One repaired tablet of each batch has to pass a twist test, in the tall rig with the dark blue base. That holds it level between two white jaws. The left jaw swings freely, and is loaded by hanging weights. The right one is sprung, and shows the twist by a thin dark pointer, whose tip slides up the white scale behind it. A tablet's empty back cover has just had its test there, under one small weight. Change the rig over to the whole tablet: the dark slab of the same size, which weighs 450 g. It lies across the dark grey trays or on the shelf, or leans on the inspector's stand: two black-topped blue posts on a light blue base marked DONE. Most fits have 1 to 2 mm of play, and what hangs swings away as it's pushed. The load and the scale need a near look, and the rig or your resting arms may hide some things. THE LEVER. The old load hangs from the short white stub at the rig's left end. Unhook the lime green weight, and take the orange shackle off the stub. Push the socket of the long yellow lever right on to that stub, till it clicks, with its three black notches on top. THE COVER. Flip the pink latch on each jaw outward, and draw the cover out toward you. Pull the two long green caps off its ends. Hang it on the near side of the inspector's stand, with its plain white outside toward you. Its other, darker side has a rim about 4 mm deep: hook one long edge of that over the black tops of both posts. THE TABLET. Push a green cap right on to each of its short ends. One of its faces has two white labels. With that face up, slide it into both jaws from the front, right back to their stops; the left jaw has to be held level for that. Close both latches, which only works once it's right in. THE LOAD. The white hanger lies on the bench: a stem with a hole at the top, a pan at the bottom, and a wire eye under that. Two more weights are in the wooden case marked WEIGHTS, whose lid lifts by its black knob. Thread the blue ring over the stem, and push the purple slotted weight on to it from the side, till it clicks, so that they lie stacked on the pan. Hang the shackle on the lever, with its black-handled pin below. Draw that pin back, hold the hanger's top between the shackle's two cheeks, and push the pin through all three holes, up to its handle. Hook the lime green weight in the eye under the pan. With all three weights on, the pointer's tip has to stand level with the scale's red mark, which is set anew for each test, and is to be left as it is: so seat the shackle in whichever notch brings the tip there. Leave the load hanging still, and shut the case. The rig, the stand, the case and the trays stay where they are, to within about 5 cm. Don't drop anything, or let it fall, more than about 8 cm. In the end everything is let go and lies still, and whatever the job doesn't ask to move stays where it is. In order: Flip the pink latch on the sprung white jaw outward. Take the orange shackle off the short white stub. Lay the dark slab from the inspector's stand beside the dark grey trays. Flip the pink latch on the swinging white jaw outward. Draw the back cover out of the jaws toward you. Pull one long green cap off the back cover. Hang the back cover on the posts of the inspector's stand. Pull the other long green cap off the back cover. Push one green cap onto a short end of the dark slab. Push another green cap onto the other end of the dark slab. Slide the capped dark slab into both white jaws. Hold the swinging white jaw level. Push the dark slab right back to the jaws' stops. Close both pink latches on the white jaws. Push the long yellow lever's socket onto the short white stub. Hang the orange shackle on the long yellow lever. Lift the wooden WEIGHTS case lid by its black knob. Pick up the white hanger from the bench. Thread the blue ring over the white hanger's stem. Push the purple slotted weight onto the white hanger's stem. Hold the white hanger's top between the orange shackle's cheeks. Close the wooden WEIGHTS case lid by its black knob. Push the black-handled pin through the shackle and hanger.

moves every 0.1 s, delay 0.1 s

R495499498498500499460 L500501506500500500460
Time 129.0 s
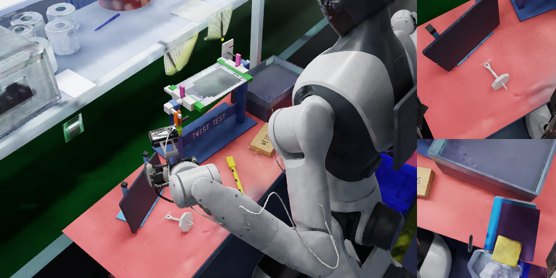C544 R622706588425559529537502593121e690707504 L469700432469557577593501537121e553704367

R489498497496501499460 L500502512501500500460
R485498495495500499460e516479506 L501501516502500501460e504492493
R486498495495500498460e519474506 L501501516502499500475e506487489
R488500495495500497460 L503505514500500499487
R487498496496500498471 L502504515
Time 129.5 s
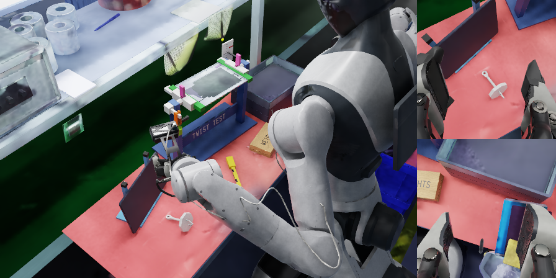C544 R616705587426562526539509591054e695701507 L469701438468555577592500538067e554702366

R486498495496501498487e509485512 L501502516501500500500e499495496
R488498495496500498500e508485510 L500501514e500493494
R488499496497500498500 L502504512500500500474
R487498497498500499500 L501503513501500500474
R485498495498500499500 L501501515501500500484
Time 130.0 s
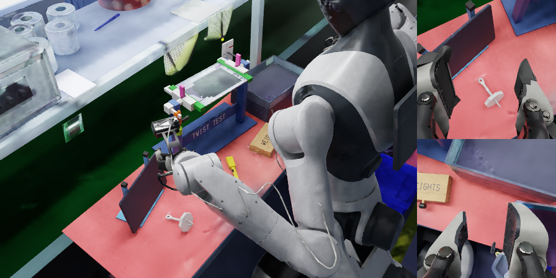C544 R611705585428565523542514590034e698696512 L469702444467554578592500539055e553701365

R485497495497500499500 L501501514
R485497495497500499500 L501501515501501501500
R485497496497500499500 L501501515
R484497495 L501501516502500500500
R484497495498499500500 L501500516
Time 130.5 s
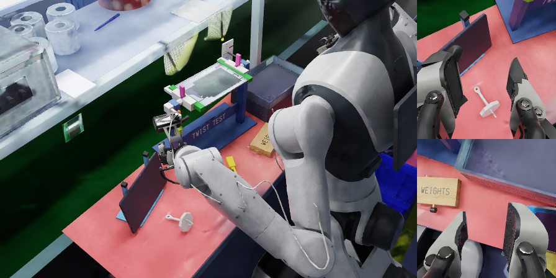C544 R604704583429568520543518588034e698693518 L469703451467553578592500539039e552703366

R490498497 L501500510
R490497497499500500500 L500500510
R487497497498501499500 L499500513
R485497495 L501499515
R484497495499499500500 L501499515500500499500
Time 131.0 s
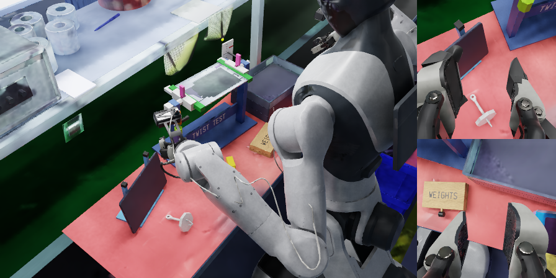C544 R597702582430569519544521587034e698690525 L469704457467552579592499540039e548705368

R485497495498499500500 L500500515
R485497495498500499500 L501500516
R485497496498500499500 L501500516
R484497495e494498518 L500500515500501499500
R490498497e495501511 L500499510
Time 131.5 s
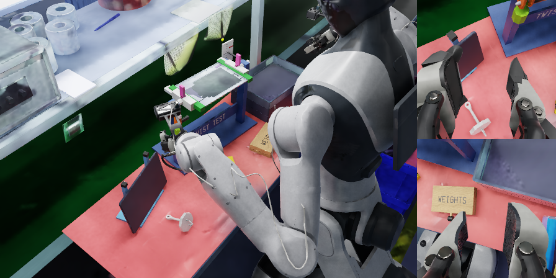C544 R590701580431570516545524586034e697687533 L469704465467553578592498540039e543705368

R490497497499500500500 L500499509
R488497497 L500500512499501499500
R485497496499499500500 L500500515499501498500
R485497495499499499500 L499499514
R486497496499500499500 L499499514499501499500
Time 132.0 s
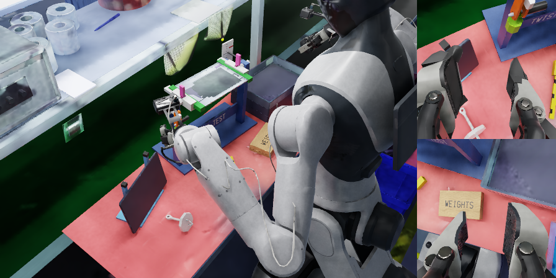C544 R585700578431571515545526586034e695685539 L469704470469554578592496540039e537704369

R485497496499500500500 L499499514498501498500
R485498495498500500500 L499500514
R486498495 L500499515499501499500
R491498498 L500499509
R491498498499500499500 L499499509499501499500
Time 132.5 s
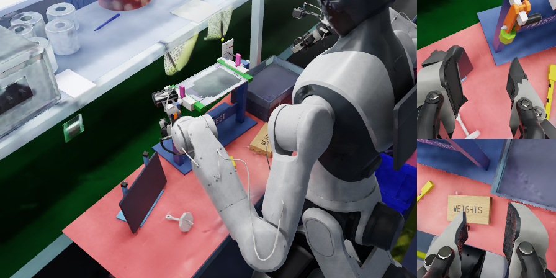C544 R577699576431571513545528585034e692680547 L469703477471556577592494539039e527702370

R488497497 L498499512498500498500
R485497496 L499498514498501498500
R485497496 L500498514498502498500
R486498496499500499500 L499499514498501497500
R486498496 L499498514498501497500
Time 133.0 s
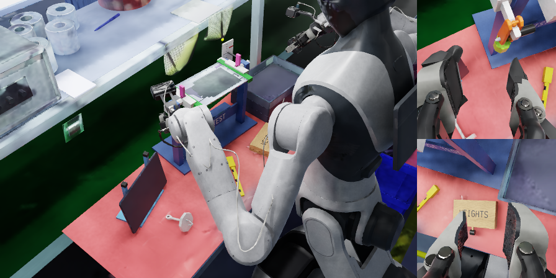C544 R571698575432572512546529584034e689674553 L468703483474560576592491538039e518698372

R486497496499499500500 L499498514498501498500
R486497496 L498498514498501498500
R491499499 L499499509
R491499498500500499500 L499498508498501499500
R488498497 L499499511497500498500e481483505
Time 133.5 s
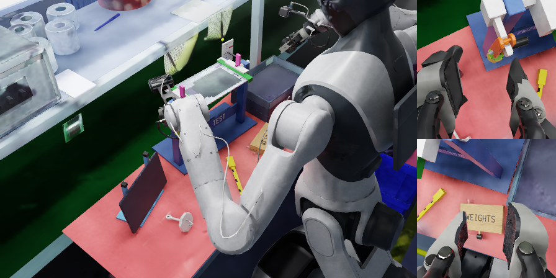C544 R565697573432572511545530584034e685669559 L468702489477563574592489537039e509693375

R486497496 L498498513497500498500
R486498496499500499500 L499498513497501498500
R486498496 L499497513497501497500
R486498497 L498497513497500497500
R486498496 L498497513497500498500
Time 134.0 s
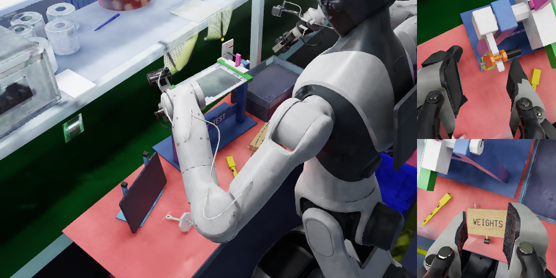C544 R558695571432573510546532583034e679661564 L468702495481568571591486538039e499686380

R486498496 L499497513497501498500
R491499498 L499497509
R491499498500500500500 L499498506499499499500
R488498497 L500499505497498498500e491492507
R486497497499500499500 L501498506496499498500e489490509
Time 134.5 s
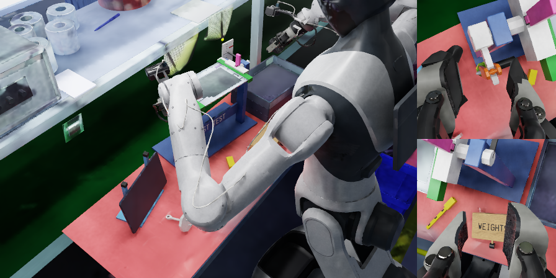C544 R552695570432573510547532583034e674655568 L468701500483572567591484539039e494685386

R485497497 L500498505496499499500
R485497497 L500498505496499498500
R486498496 L500498506496499498500
R486497496 L499497507497499498500e490489510
R485497496 L501498507497499498500e491486508
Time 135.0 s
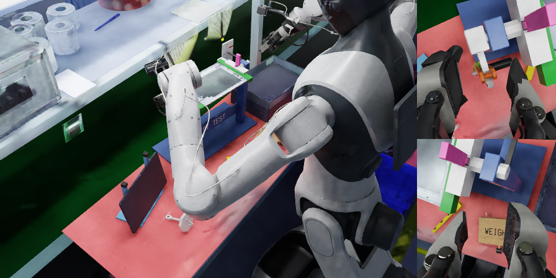C544 R545693568433574509547533582034e666649571 L468700502485577561589484542039e489682392

R490498497 L499499503
R491499498500500500500 L500499501498499500500
R488498497 L500499499497498499500
R486497496499500500500 L501499500496498498500e494486504
R486497496 L501499500496499499500e494483503
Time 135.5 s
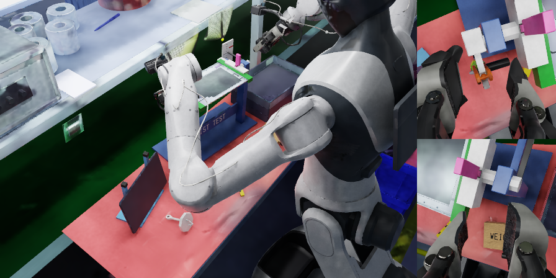C544 R540692567433574509547533582034e661646573 L468700503485580557588484545039e487679395

R487497497e485486501 L499499499496498500500
R488498497e486486500 L500499499497498499500
R490498498 L501499500498499499500
R490498498 L501499500498499500500e496486501
R491498498500501499500 L501500500497499500500e496484500
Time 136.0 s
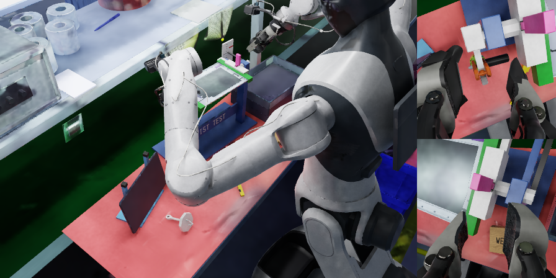C544 R534691565433574508547534582034e654641574 L469700503485584552586485548039e485675397

R492498498 L498499498
R492498498 L499499499498499499500
R496499499
L502499499496498499500e496488505
L503500497492496498500e494483509
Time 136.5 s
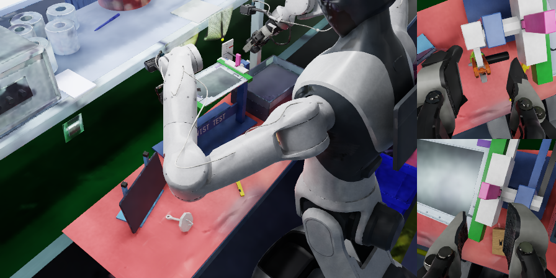C544 R531691564434574509548533581034e650638575 L469700502485587548585486551039e483670398

L502498496492495498500
Re500493497 L502497498493496499500
Re500492497 L502498498494497499500
L502499498494497498500e496480507
L502499497493497498500
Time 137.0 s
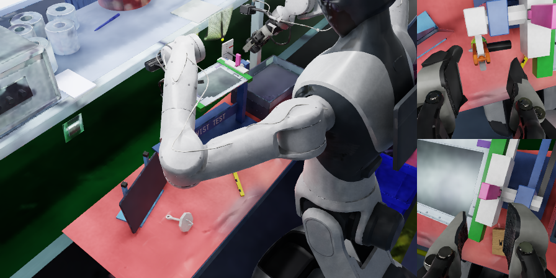C544 R531691564434574509548533581034e650637574 L471700500486593535581491558039e481664403

L500497497493497500500
L501498498494497499500
L502498497494497499500
L502498497494496499500
L502498497494496499500
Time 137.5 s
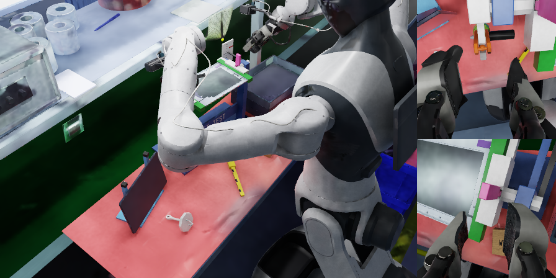C544 R531691564434574509548533581034e650637574 L472699499487596523577495564039e480653407

L501499497493497498500
Re501494497 L501498497493497498500
Re501494497 L499498498496498500500
hold
hold
